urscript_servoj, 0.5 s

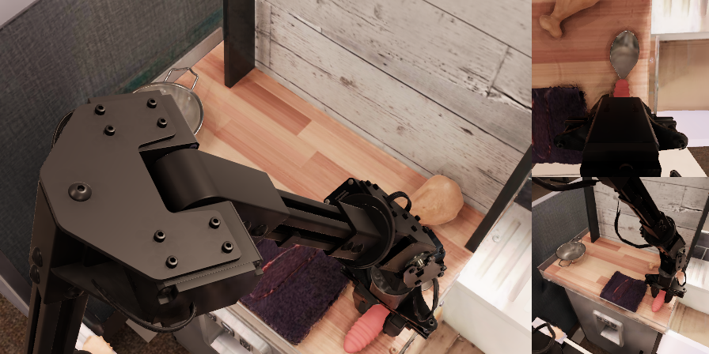R joints -21 21 31 -1 36 -20, 279 -110 14, 5 -1 -100, -1 -100 1, 22. Camera 42 -173 619, 39 35 -85, 66 -75 0
servoj([-0.3741, 0.3735, 0.5346, -0.0097, 0.6241, -0.3572])
rq_move(143)

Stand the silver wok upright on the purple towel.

servoj([-0.3678, 0.3241, 0.5352, -0.0044, 0.6875, -0.3519])
rq_move(93)
